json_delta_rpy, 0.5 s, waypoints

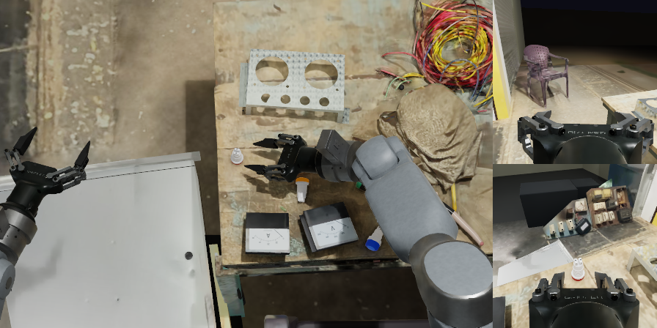R 592 -130 52, 21 79 -57, 97 -26 -1, 49. L 539 210 210, 95 -17 -26, -18 -98 1, 102. Camera 142 -161 1227, 34 3 -94, 10 -100 0

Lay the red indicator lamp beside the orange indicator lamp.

{"right": {"position": {"x": 5.1, "y": 29.0, "z": -23.2}, "rotation": {"roll": 0.0, "pitch": 0.1, "yaw": 0.0}, "grip": 0.45}}
